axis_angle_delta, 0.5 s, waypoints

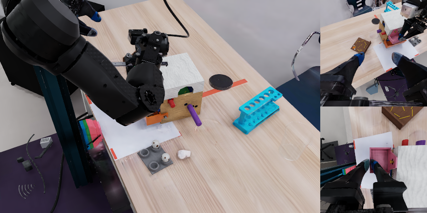R 215 54 131, -15 52 -84, 96 -11 -24, 3. L 172 210 220, 74 -37 -57, -44 -90 1, 71. Camera -18 -644 771, 29 62 -73, 91 -43 0

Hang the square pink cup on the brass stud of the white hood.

right position: 0.3 0.0 -1.2; rotation: -0.01 -1.00 -0.05 11.8; gripper: 0.0
left position: 0.0 0.0 0.0; gripper: 7.1
